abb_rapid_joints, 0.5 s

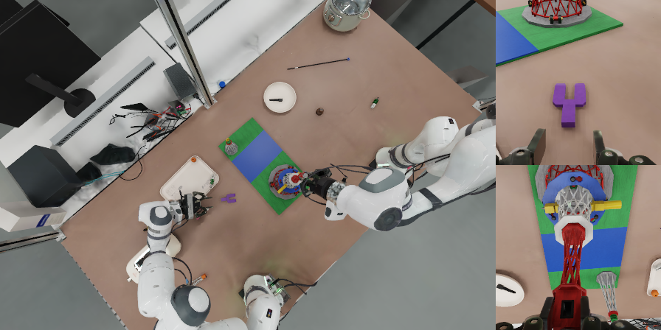R joints 41 -2 28 -110 -31 115 -96, 306 -1 383, 50 -1 -87, 2 100 0, 24. L joints 25 45 -26 -99 -24 103 140, 513 398 58, -47 -68 -56, -83 56 1, 43. Camera 409 205 1181, 10 -9 -99, -68 -74 0
T_ROB_R: MoveAbsJ [41.4,-2.4,27.6,-109.7,-30.9,114.9,-96.0], vmax, fine, tool0;
T_ROB_R: g_MoveTo 24.5;
T_ROB_L: MoveAbsJ [25.5,44.6,-25.9,-98.7,-23.9,103.4,139.8], vmax, fine, tool0;
T_ROB_L: g_MoveTo 43.1;

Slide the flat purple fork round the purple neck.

T_ROB_R: g_MoveTo 0.0;
T_ROB_L: MoveAbsJ [24.0,45.7,-27.7,-104.0,-25.9,110.2,140.8], vmax, fine, tool0;
T_ROB_L: g_MoveTo 43.5;
